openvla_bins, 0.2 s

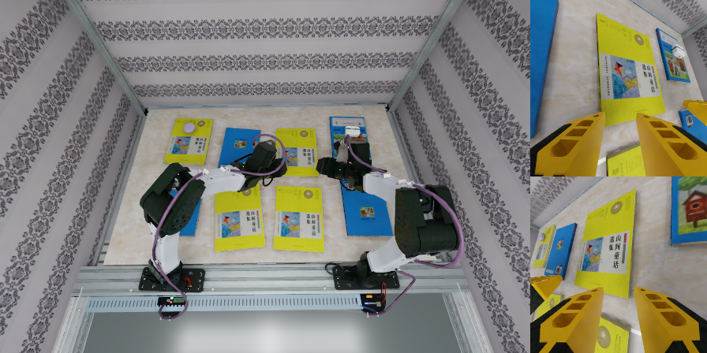R 220 -38 918, -42 -18 89, 88 17 45, 39. L 46 -40 927, 47 -17 87, 86 -11 -49, 38. Camera 848, -1 -49 -87

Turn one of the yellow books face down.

125 137 142 125 128 128 104 124 134 141 126 126 127 102
